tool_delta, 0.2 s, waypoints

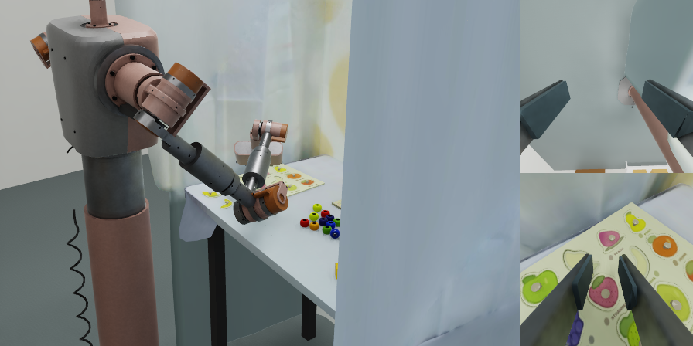R 1 805 1942, 3 71 70, 100 0 -5, 27. L -237 770 2205, -3 100 -1, 56 0 -83, 78. Camera 860, 0 39 92, 100 0 0

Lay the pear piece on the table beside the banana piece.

R521517519501500499501 L500500500
